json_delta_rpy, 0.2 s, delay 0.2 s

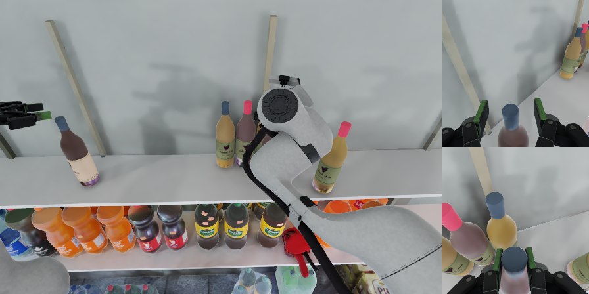R 625 -173 272, 76 -22 -61, -28 -96 0, 29. L 609 546 340, 70 -66 -28, -69 -72 -2, 60. Camera -22 17 710, 77 -1 -64, -2 -100 -1

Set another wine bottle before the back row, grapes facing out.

{"right": {"position": {"x": 2.7, "y": 3.0, "z": -5.8}, "rotation": {"roll": -0.1, "pitch": 0.3, "yaw": -5.1}, "grip": 0.00}, "left": {"position": {"x": 0.2, "y": 0.0, "z": 0.3}}}
